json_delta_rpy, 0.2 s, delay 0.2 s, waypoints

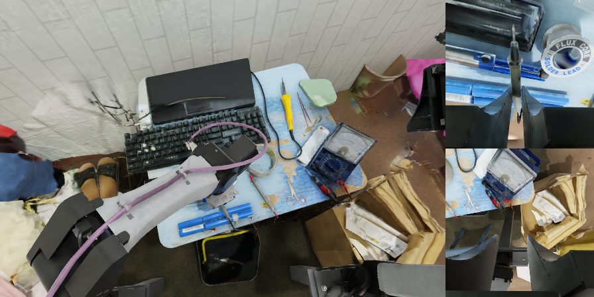R 281 -366 309, 39 0 -92, 0 -100 0, 35. L 228 11 31, 10 5 -99, 35 -94 -1, 11. Camera 94 15 697, 40 -3 -92, -8 -100 0

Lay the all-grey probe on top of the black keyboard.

{"right": {"position": {"x": -0.3, "y": 0.1, "z": 0.2}, "rotation": {"roll": -0.1, "pitch": -0.3, "yaw": 0.1}, "grip": 0.42}, "left": {"position": {"x": 10.5, "y": 5.3, "z": 50.0}, "rotation": {"roll": 0.3, "pitch": -0.2, "yaw": -0.5}, "grip": 0.00}}
